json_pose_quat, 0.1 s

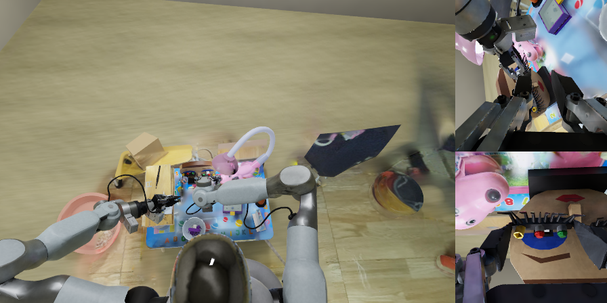R 545 46 98, 60 0 -80, 0 100 0, 69. L 405 177 195, 35 -77 -54, -47 36 -81, 22. Camera 42 -32 1288, 47 -2 -88, -7 -100 -1
{"right": {"position": [0.545, 0.046, 0.098], "rotation": [0.319, 0.001, 0.948, 0.001], "gripper": 0.069}, "left": {"position": [0.405, 0.177, 0.195], "rotation": [0.034, -0.303, 0.824, -0.478], "gripper": 0.022}}

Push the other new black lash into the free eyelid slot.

{"right": {"position": [0.550, 0.047, 0.099], "rotation": [0.319, 0.000, 0.948, 0.001], "gripper": 0.064}}
